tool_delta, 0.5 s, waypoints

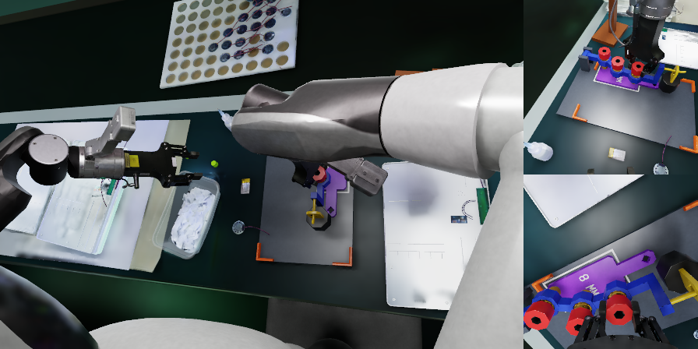R -135 683 247, 0 100 0, -55 0 -84, 30. L -376 621 271, 66 74 15, 22 0 -98, 40. Camera 773, -32 89 33, 94 34 0

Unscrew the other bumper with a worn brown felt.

R500499500500500501515 L500500500500500500499
